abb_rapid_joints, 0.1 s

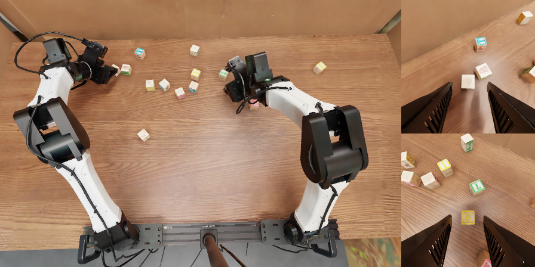R joints 14 120 79 -15 -11 -14, 493 -96 63, 51 32 -80, 53 -85 0, 56. L joints 21 143 115 -29 35 43, 589 365 65, 62 -39 -68, -54 -84 -1, 56. Camera 66 33 790, 32 -1 -95, -3 -100 0
T_ROB_R: MoveAbsJ [13.6,119.6,78.6,-15.0,-11.1,-14.2], vmax, fine, tool0;
T_ROB_R: g_MoveTo 56.3;
T_ROB_L: MoveAbsJ [20.8,143.3,114.7,-28.8,34.9,42.6], vmax, fine, tool0;
T_ROB_L: g_MoveTo 55.9;

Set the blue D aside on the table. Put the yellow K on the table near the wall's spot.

T_ROB_R: g_MoveTo 55.9;
T_ROB_L: MoveAbsJ [21.2,144.3,114.8,-28.0,36.1,43.3], vmax, fine, tool0;
T_ROB_L: g_MoveTo 55.5;
